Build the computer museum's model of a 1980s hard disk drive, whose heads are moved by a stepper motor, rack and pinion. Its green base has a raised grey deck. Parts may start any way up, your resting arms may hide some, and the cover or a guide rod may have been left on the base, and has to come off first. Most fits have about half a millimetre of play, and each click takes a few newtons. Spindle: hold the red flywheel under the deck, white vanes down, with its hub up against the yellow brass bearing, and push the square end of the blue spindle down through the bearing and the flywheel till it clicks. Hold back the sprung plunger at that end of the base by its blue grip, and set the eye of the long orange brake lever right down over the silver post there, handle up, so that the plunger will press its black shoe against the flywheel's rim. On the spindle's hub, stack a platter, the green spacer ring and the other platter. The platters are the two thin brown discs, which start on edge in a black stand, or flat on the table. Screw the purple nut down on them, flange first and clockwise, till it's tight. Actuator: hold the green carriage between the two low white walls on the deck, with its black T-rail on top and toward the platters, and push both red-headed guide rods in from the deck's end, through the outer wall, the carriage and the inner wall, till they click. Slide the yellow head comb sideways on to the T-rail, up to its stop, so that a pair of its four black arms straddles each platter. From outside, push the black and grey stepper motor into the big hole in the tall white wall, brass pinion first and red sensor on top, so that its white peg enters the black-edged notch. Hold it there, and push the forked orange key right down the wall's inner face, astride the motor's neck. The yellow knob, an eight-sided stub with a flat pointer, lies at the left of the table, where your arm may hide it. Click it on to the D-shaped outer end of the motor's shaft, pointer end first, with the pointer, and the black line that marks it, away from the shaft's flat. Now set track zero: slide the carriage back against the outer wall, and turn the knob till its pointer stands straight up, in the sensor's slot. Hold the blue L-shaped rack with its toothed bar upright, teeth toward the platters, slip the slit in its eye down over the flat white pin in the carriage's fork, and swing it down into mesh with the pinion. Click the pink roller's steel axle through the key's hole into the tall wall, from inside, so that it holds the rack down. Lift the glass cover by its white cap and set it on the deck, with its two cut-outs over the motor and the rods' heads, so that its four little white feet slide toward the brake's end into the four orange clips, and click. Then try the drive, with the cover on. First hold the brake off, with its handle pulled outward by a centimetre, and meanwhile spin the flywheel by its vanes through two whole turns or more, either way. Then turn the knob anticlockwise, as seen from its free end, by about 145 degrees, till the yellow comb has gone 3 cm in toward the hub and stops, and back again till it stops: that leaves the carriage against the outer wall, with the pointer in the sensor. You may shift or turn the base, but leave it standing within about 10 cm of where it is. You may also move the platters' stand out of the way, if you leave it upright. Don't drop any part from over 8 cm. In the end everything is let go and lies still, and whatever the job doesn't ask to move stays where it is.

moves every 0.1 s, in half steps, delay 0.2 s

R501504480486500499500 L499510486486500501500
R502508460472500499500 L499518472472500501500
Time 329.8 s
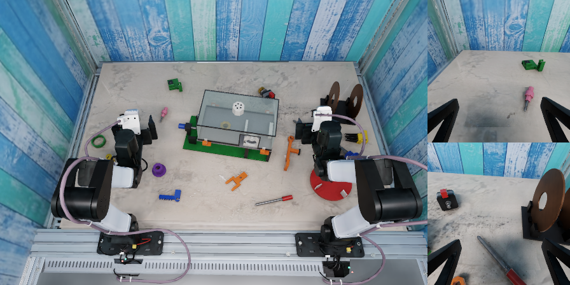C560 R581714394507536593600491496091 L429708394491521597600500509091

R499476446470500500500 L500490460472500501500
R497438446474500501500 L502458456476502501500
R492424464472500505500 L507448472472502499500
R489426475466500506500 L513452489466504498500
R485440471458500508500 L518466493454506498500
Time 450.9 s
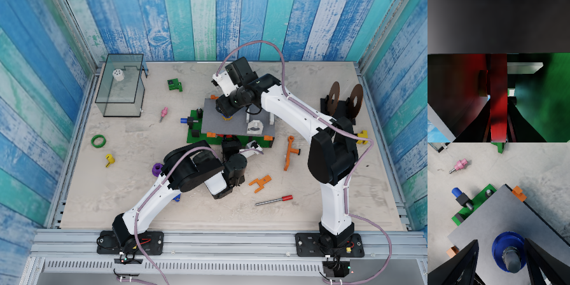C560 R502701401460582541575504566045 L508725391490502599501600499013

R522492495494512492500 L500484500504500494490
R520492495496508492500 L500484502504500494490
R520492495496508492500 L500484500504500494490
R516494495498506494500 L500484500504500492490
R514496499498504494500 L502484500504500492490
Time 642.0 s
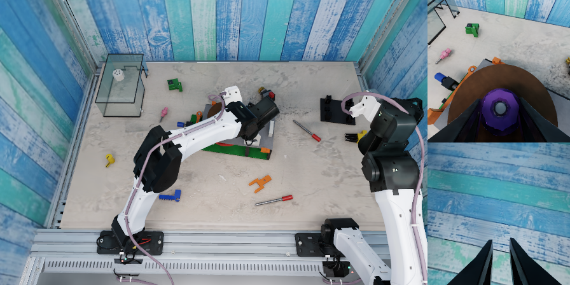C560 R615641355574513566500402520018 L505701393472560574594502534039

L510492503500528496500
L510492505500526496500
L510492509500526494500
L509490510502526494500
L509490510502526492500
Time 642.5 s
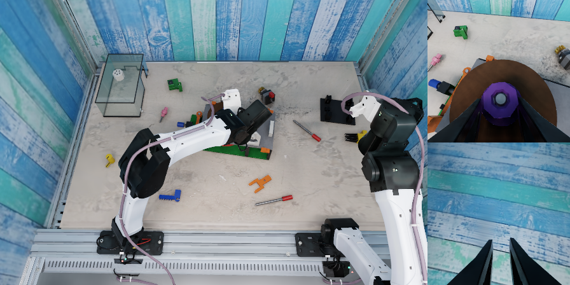C560 R615641355574513566500402520018 L505701391483561578598503519039

L509490510502520492462
L509488512502512492462
L505490512502506494468
L505488510502504492468
L505490510502502492468
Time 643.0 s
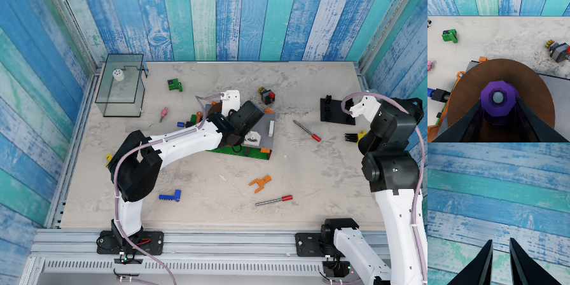C560 R615641355574513566500402520018 L506701391493561579600503507033

L505490510503508490490
L505494510502516492490
L506494508502530492490
L507494510502540494490
L509492510502548496490
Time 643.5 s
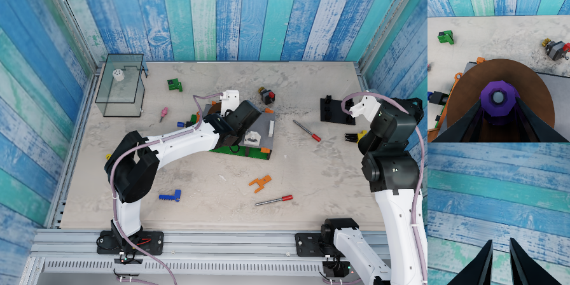C560 R615641355574513566500402520018 L506701391498561579600502501033

L511492511502554498490
L512494509502556500490
L514494509504558500490
L514492507504558498490
L514492507504558498490
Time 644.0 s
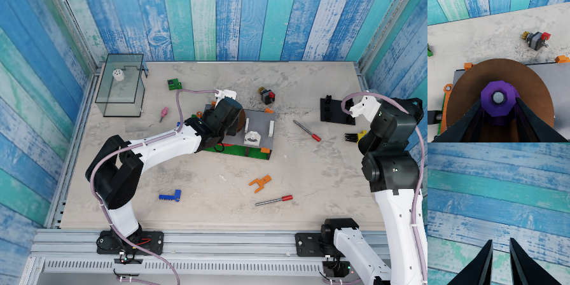C560 R615641355574513566500402520018 L505701391522562575596500472033

L516494505504558498490
L516494505504560498490
L516492503506560496490
L518494503506560496490
L518494501506560496490
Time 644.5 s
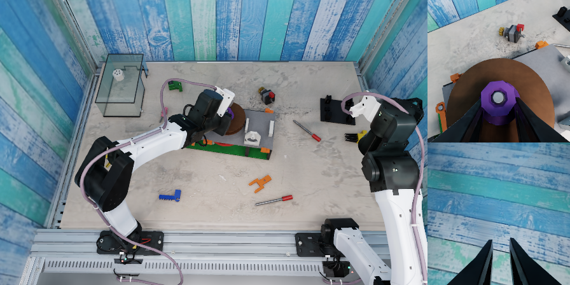C560 R615641355574513566500402520018 L505701392545563563581500441033

L518494501504562496490
L520494503504562496490
L522494503502564496490
L520494501502564496490
L520494499500564496490
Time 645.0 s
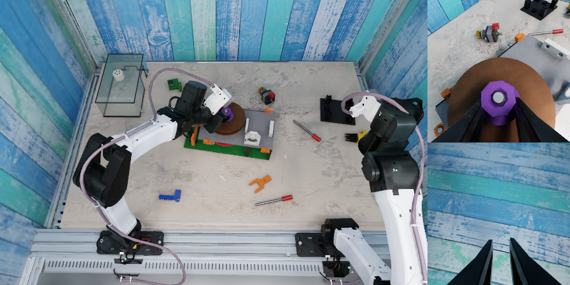C560 R615641355574513566500402520018 L505701392564562546557502418033

L520494497500562496490
L520494495500562496490
L518494495500560494490
L518494495500558492490
L516494493500554492490
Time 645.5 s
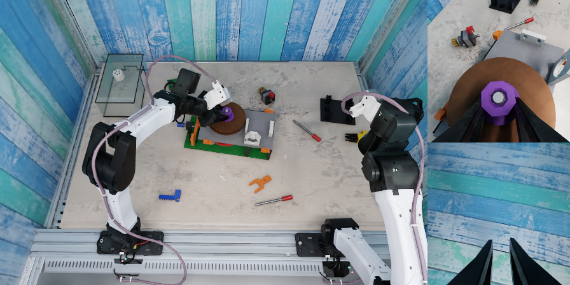C560 R615641355574513566500402520018 L505701392574564522527502404033

L516494493498550492490
L516494491499548490490
L516494491497546490490
L516494491497544490490
L514494491497542490490
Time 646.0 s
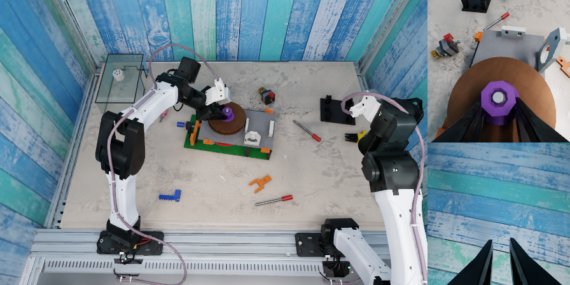C560 R615641355574513566500402520018 L505702392576565501499502400033

L515494489495538488490
L515494489495536488490
L515494489493534488490
L513494489493532488490
L513494489493528486490
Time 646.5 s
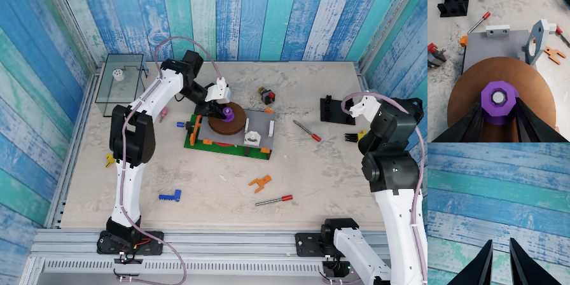C560 R615641355574513566500402520018 L506702392573566485478502402033

L513494489491522486490
L513494489491516486490
L513494489491510486490
L513494489491506486490
L514494491491504486490
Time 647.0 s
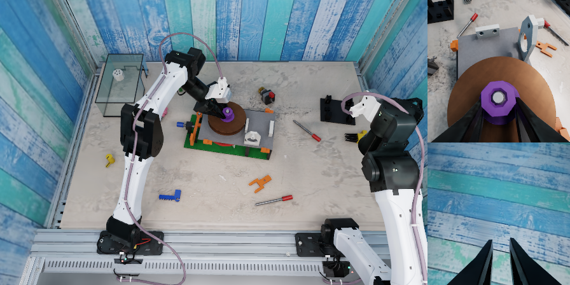C560 R615641355574513566500402520018 L506702392570567476465503406033

L514494493489504487490
L514494493489504487490
L514494493489502487490
L512494491491500490490
L512494491492500492490
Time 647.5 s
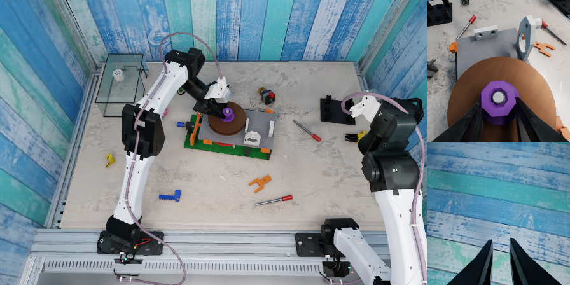C560 R615641355574513566500402520018 L506702392571565474463503407033

L512494493494500494490
L510494495494500494490
L508494494496500496490
L508494494
L508494494
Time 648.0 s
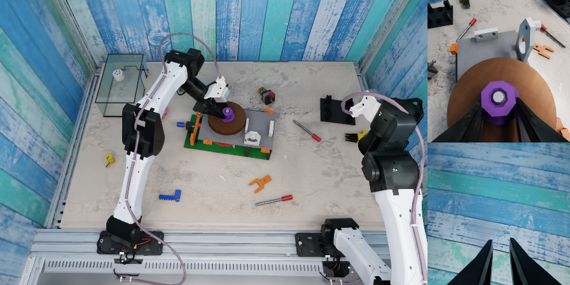C560 R615641355574513566500402520018 L506702393573563473464502407033

L508494494
L506496496498500496518
L506496496498500496518
L506496496498500496516
L492512500499498510500
L482522503501498516500
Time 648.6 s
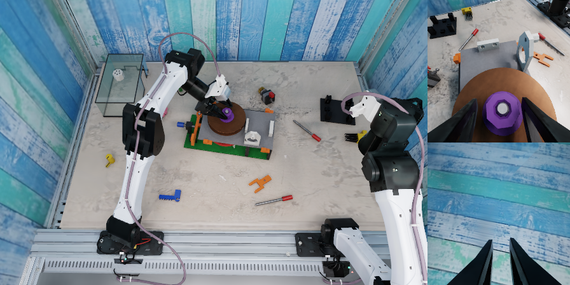C560 R615641355574513566500402520018 L508699392577557471463503407049

L478522505503498518500
L482518505501498518507
L486514505499496518507
L491512516501490514500
L495512524505486512500
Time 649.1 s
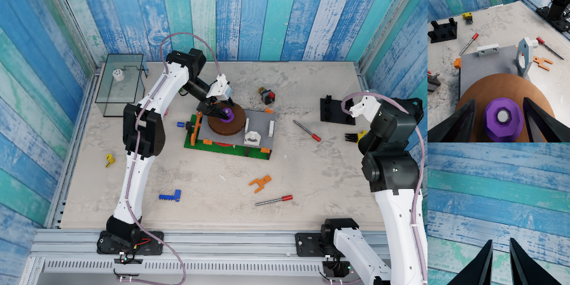C560 R615641355574513566500402520018 L509698392578556471463503407053

L497512528507478510500
L496502530512472509500
L496480530516468507500
L496468532520464507500
L498470534520460505500
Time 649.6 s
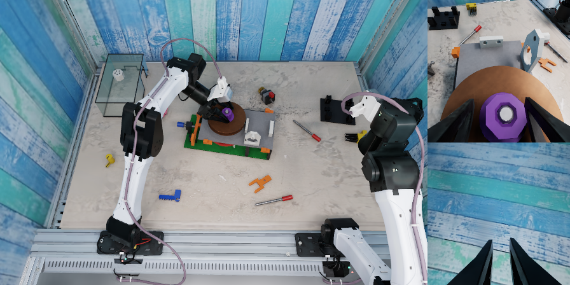C560 R615641355574513566500402520018 L509703392579556475472495404055

L498476534518458507500
L500474538518456505500
L502472544520452505500
L498470544520448505500
L498468546520442503500
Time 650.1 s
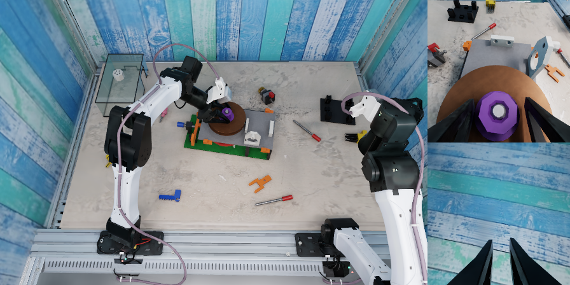C560 R615641355574513566500402520018 L508702391581558490493493400055

L496466546520438503500
L494466546520434503500
L492466548518432503500
L487468549518432503500
L486470545518432503500
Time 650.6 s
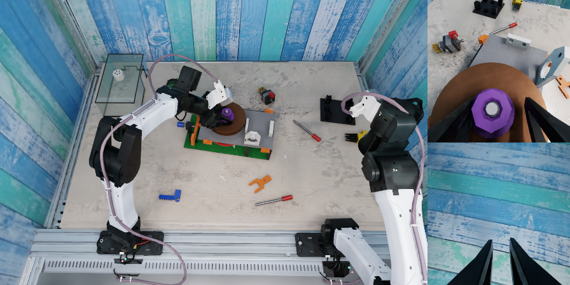C560 R615641355574513566500402520018 L508703390579560513521492403055

L484472541516434505500
L486472535516448505500
L486474531516462505500
L489476525516474503500
L489478519516480505500
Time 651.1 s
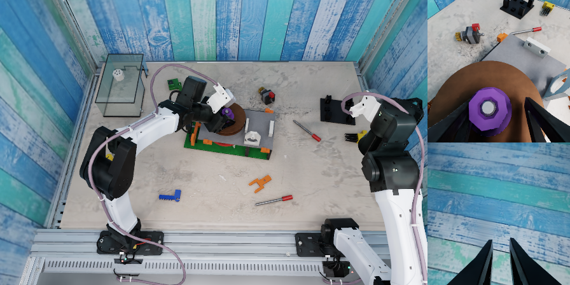C560 R615641355574513566500402520018 L508703390571562533547493412055

L489478517516482505500
L489478519514484505500
L489476519514486503500
L489476519514488503500
L489476519514488503500
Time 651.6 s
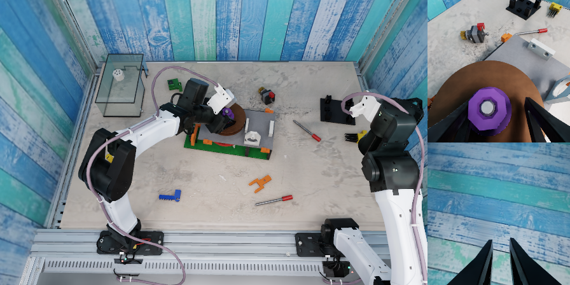C560 R615641355574513566500402520018 L508703390569562537552494415055

L489476519514488503500
L489478519514490503500
L493478520512492503500
L495482518510494501500
L499486514508496500500
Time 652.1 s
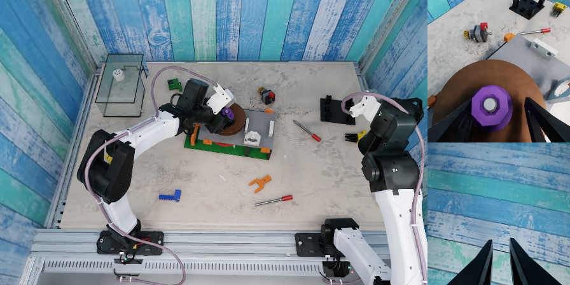C560 R615641355574513566500402520018 L507702391567563540554496416055

L501488510506498498500
L504488506
L504490504
L504492502
L502494500
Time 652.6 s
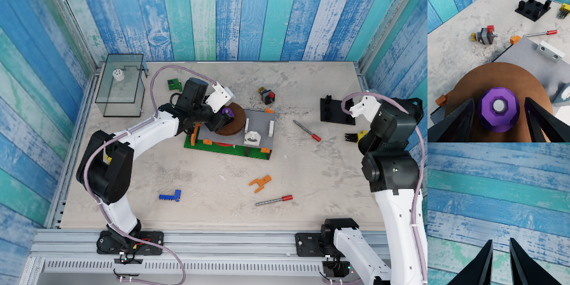C560 R615641355574513566500402520018 L507701392565562544556499417055

L502494500
L502494500
L502496500
L502496500
L502496500
L502496500
L502496500
L502496500
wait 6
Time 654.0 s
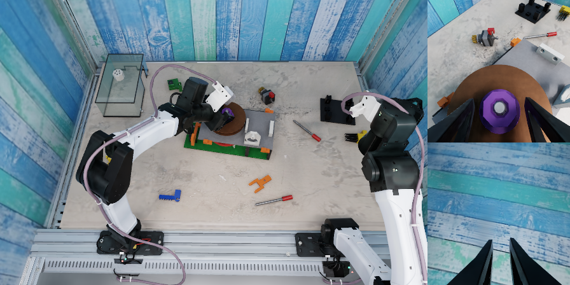C560 R615641355574513566500402520018 L507700393565561544556500417055

L500502502500496500483
L498500506502492498483
L498504504502490500490
L498508500502490500500
L494514500500492502500
L490520499498492504500
